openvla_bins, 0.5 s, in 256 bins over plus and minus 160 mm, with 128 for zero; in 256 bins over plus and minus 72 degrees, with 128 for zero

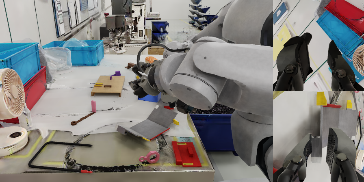R 120 44 820, -16 78 -61, -41 -61 -68, 20. L -1 -26 604, -44 1 90, -50 83 -25, 20. Camera 400, 0 -93 -38

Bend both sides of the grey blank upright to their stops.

125 143 116 128 128 127 40 128 128 128 128 128 128 41
